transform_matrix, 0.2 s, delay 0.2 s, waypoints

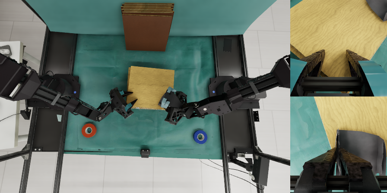R -93 -106 96, 13 45 -88, 91 -40 -7, 3. L -39 61 89, 49 -73 -48, -83 -56 0, 38. Camera -162 16 794, 17 -2 -98, 0 -100 2
right matrix: 0.383 0.915 0.131 -0.093 0.797 -0.398 0.454 -0.106 0.467 -0.070 -0.881 0.096; gripper: 0.003
left matrix: 0.266 -0.830 0.491 -0.039 -0.401 -0.558 -0.726 0.061 0.877 -0.004 -0.481 0.089; gripper: 0.038

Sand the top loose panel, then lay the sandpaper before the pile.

right matrix: 0.342 0.931 0.128 -0.104 0.818 -0.362 0.446 -0.109 0.462 -0.048 -0.886 0.100; gripper: 0.000
left matrix: 0.274 -0.834 0.479 -0.043 -0.428 -0.552 -0.716 0.064 0.861 -0.009 -0.508 0.082
